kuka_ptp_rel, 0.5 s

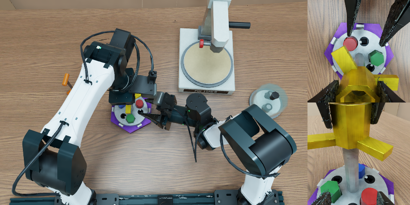R joints 33 112 31 65 -39 -10, 297 57 86, 30 93 -22, 95 -31 0, 42. L joints -20 103 91 -75 9 72, 311 108 152, -2 -17 -99, -100 3 1, 36. Camera 26 45 903, 33 -1 -94, -3 -100 1

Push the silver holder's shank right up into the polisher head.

R: PTP_REL {A1 0.13, A2 -0.08, A3 0.05, A4 -0.04, A5 0.24, A6 0.10}
R: GRIP(41.7)
L: PTP_REL {A1 7.42, A2 -2.43, A3 1.98, A4 -5.14, A5 -0.04, A6 -0.53}
L: GRIP(0.0)
